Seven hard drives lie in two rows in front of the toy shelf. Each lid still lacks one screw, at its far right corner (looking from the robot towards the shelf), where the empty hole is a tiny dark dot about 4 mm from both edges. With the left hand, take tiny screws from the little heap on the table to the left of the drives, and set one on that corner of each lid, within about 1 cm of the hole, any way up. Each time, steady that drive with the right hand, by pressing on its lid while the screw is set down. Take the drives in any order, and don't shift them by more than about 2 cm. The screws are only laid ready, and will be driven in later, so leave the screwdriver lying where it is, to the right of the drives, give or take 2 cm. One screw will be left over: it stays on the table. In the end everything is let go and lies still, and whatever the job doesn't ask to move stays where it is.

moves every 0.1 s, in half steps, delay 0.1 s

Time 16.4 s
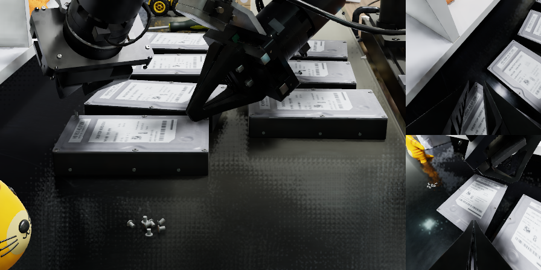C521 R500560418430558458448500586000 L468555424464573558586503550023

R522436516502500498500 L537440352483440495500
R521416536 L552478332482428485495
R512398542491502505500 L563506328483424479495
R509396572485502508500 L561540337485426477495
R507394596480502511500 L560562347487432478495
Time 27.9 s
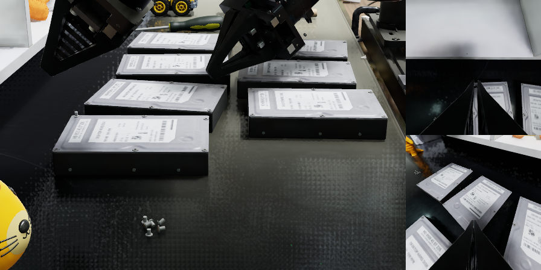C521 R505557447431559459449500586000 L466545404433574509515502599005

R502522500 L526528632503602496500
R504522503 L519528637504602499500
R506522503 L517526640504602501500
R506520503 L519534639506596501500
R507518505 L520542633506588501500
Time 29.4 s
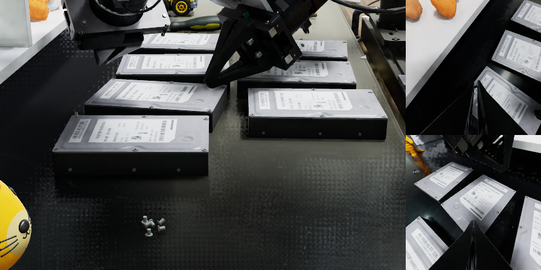C521 R504560446431558458448501586000 L471555448471574560591502542005

R505512507 L504502503
R505512507
R505510507
R503510507
R503510507
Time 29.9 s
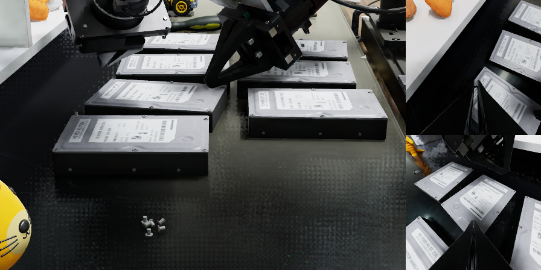C521 R504560446431558458448501586000 L472555448472574562591500541005

R503510507
R503510507
R503510505 L503506519500500502500
R503510505 L504508537
R503510505 L508518552502498502500
R503510505 L512530550
R503510507 L514542528497492491500
R503510507 L517552507494490487500
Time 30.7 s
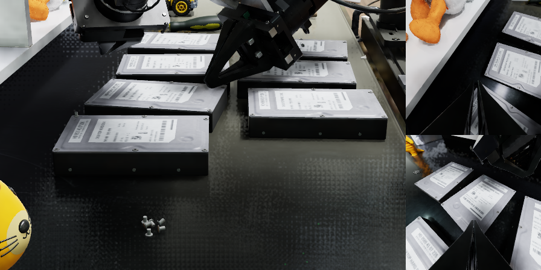C521 R504560446431558458448501586000 L471554459471570565593505537005

R503510505 L513550492494490489500
R503510505 L512542488493492491500
R503510505 L514532488495494491500
R503510505 L514526490495494493500
R503510507 L512522490497494493500
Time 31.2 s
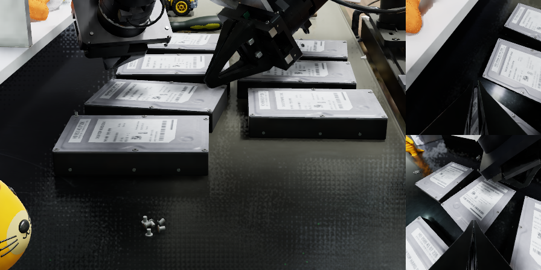C521 R504560446431558458448501586000 L472559460472572563592502538005

R503510507 L512520490497494493500
R503510505 L512520490497494493500
R503510507 L512520490497496495500
R503510505 L509518491497496495500
R503510505 L505510495
R503510505 L503504496
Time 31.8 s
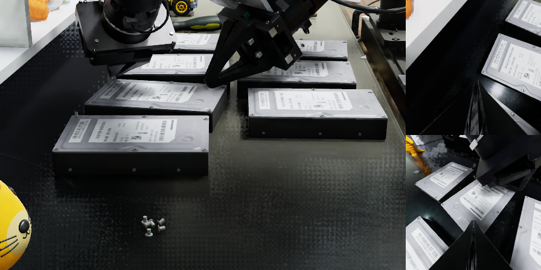C521 R504560446431558458448501586000 L473561459472573562592501540005

R503510505
R503510505
R503510507
R503510507
R503510505 L500498500500500500520
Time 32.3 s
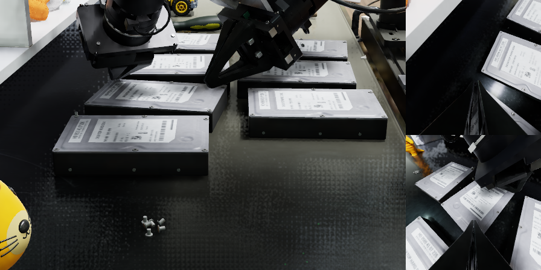C521 R504560446431558458448501586000 L473562459473574561591500541005

R503510505 L498498500500500502520
R503510505 L498498500500500502510
R503510505 L500496500
R503510505 L498482502501500504500
R503510505 L493466503505500509500
R503510505 L489448504506500513500
R503510507 L485432508507500517500
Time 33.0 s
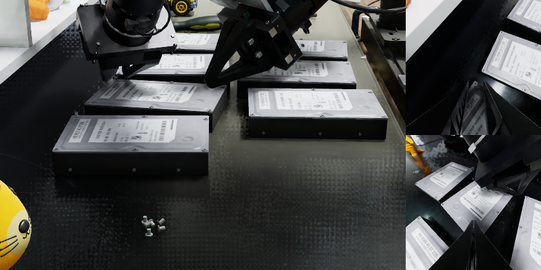C521 R504560446431558457448501585000 L473562458472574561591501541024

R502496502500500500500 L491416482504482515500
R500482500497500504500 L497410455499462508500
R513460510500500500500 L506426422494440499500
R524438518504500499500 L507448400491424495500
R518420529 L509474388490414488500
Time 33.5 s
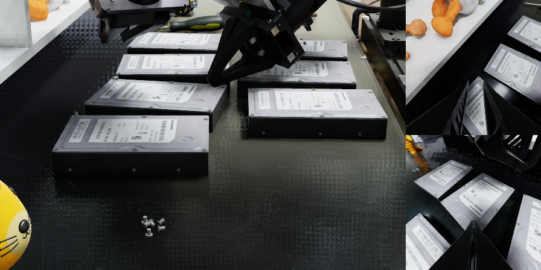C521 R506560449432562460448499585000 L474549453459572555583505555024

R501408531489502508500 L504484381490406486500
R490402553484500514500 L502486383492404487500
R486406581482500513500 L501484387494402489500
R491428600484498514500 L503484387496402489495
R493444600486494514500 L503484389497402491495
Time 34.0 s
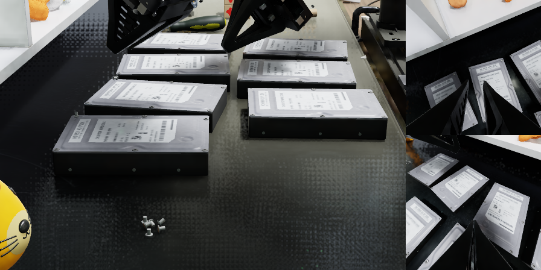C521 R510553467434566465451498587000 L478548433447582523544503590023

R494466576488490512500 L503482389499400492495
R494478550490488515500 L500476393501402494495
R493482519490486515500 L494468396502402498495
R489480506490488515500 L485462399504402503500
R483466491489490517500 L489468399506402503500
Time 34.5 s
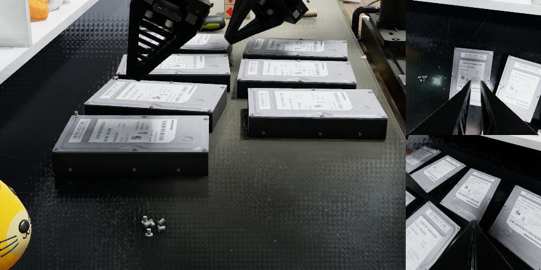C521 R511556486434566464452500588000 L484550413456589491487503599014

R482462485492492515500 L493478398506404501500
R480460483492494515500 L500484397506404501500
R478458484492496515500 L500486395508406501500
R478460486492498515500 L503492391510406502500
R478458486492498513500 L503498389510408503500
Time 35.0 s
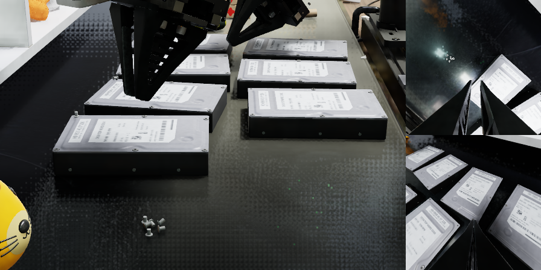C521 R512557486435565461449501586000 L487550393474593473434503575014

R481464489494500511500 L507520388510410503500
R483466489494500511500 L511538388510412503500
R483472491497500510500 L507552414508440503500
R485478492497500508500 L499556441503466507500
R491484495 L502550472501488504500
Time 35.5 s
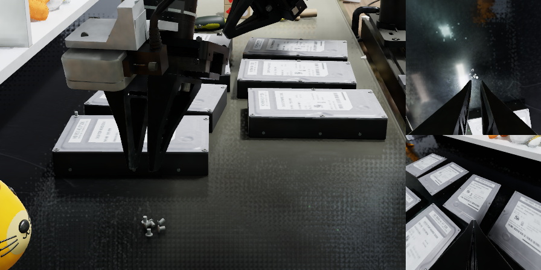C521 R510554485432561459448501586000 L490558372489595470405499531014

R494492497 L514548488501496496500
R498496498 L511528492
L507514493
L505504493
L503504490
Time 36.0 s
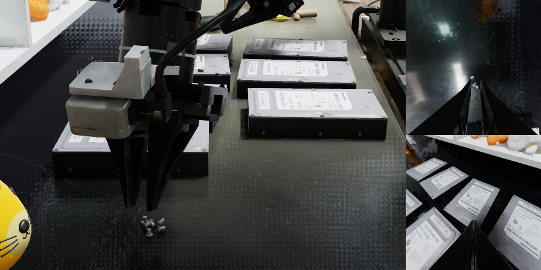C521 R509552484431560458448500586000 L490564371489595470404498528014

L505504491
L505504493
L503502492
L503502494
L503502496
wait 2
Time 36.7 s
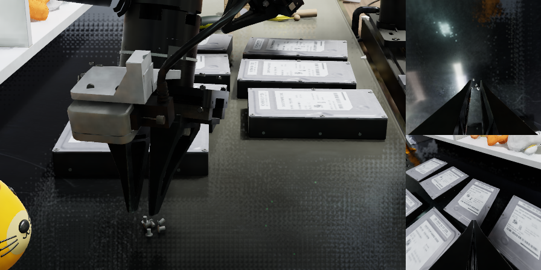C521 R509552484431560458448500586000 L491565370490595470404499527014

L499506492500498500500
L500510488
L500514488500496498500
L501514492
L501514496501498496500
L502514498
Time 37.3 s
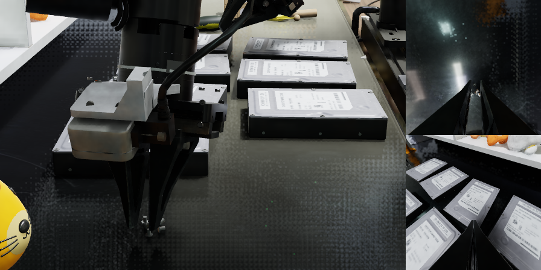C521 R509552484431559458448500586000 L491567369492595470403500525014

L502512498501500496500
L500506498
hold
hold
hold
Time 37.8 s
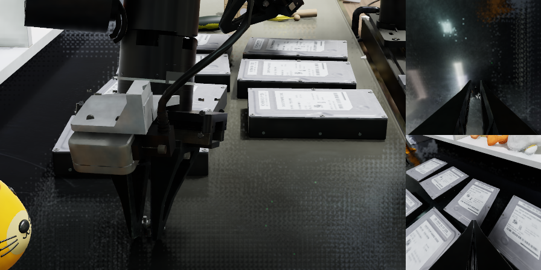C521 R509552484431559458448500586000 L491569368493595470403501525014

L498500500500500500495
L498500500500500500495
L498500500500500500495
L498500500500500500495
L498500502500500500495
hold
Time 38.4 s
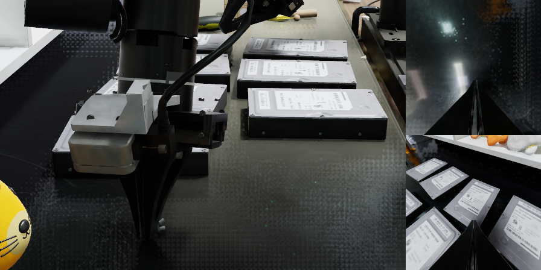C521 R509552484431559458448500586000 L491569368494595470403501525001

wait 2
L494486501499500504508
L488472498498500510500
L484460498498500514500
L480448497497500518500
L481442515483502518500
L484446536471502516500
L492452553456500511500
L503460557446496508500
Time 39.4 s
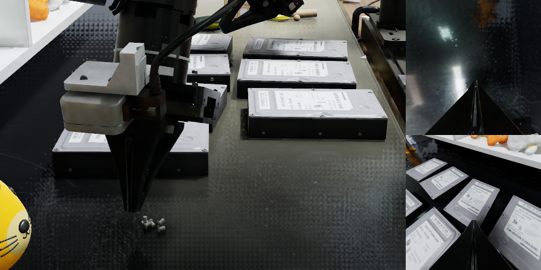C521 R509552484431559458448500586000 L488564372487592463404498528001

L510462542448492510500
L510464528454490511500
L510474503468488509500
L507482493478490509500
L502484490487492508500
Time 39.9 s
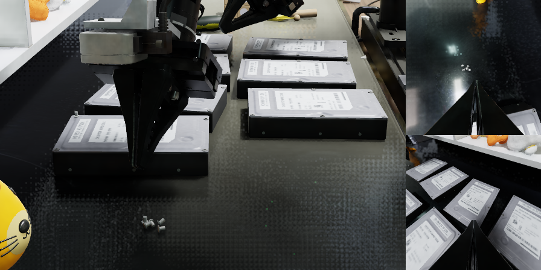C521 R509552484431559458448500586000 L489560382485580442404503529001

L503486494491496505500
L503490496493498503500
L502490498
L502492500
L502494500
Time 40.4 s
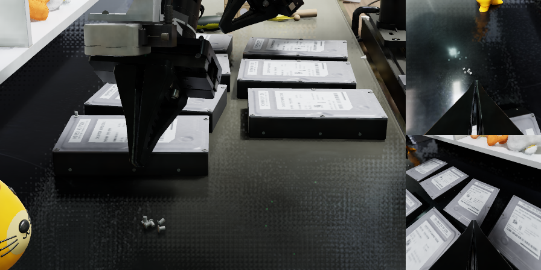C521 R509552484431559458448500586000 L489559381485577438404502526001

L500496500
hold
hold
hold
L498480516500512500500
L495462534500522500500
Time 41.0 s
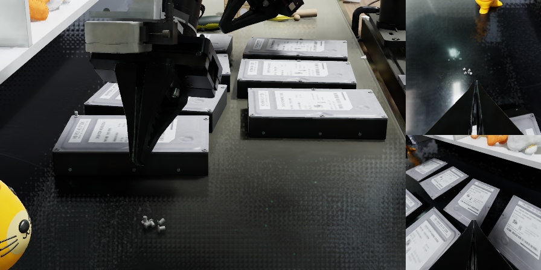C521 R509552484431559458448500586000 L489558381485577438404502526001

L488446567500544502500
L480442592500562502500
L480458606500574500500
L484478607499580496500
L486492607497584493500
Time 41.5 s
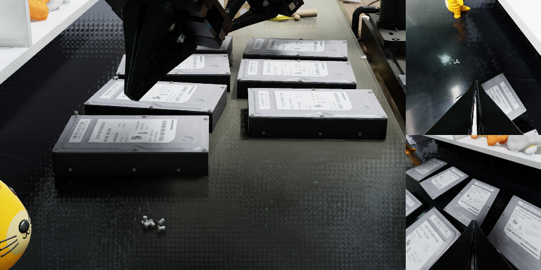C521 R509552484431559458448500586000 L485549397462575446417499556001

L488498605495588491500
L488500603495590491500
L488500601493590491500
R494510497 L490504604493592491500
R487520492 L490504606493594493500
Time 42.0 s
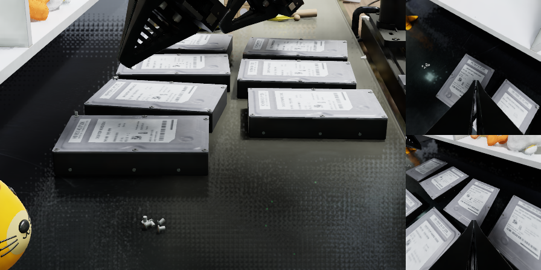C521 R509552484431559458448500586000 L481547417439574472457499590001

R489538492 L491506608495596493500
R495548495503500492500 L493504610495596495500
R500542498503500494500 L495506614497598495500
R506536501503500494500 L496510619497600495500
R510530503503500494500 L495516623497600495500
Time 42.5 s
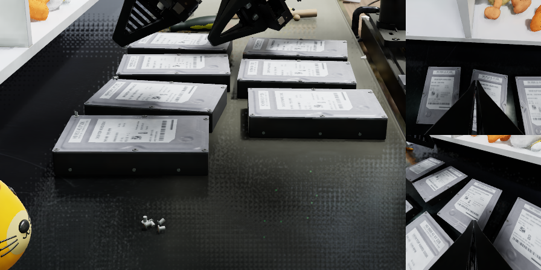C521 R505556482430557458449500586000 L477547437433574506510501600001

R514532504503500492500 L490510632500602498500
R515532506503500492500 L482496643506602503500
R517534507503500492500 L481492651507602505500
R519530507503500492500 L485502647509596505500
R521530507503500490500 L488510642509590505500
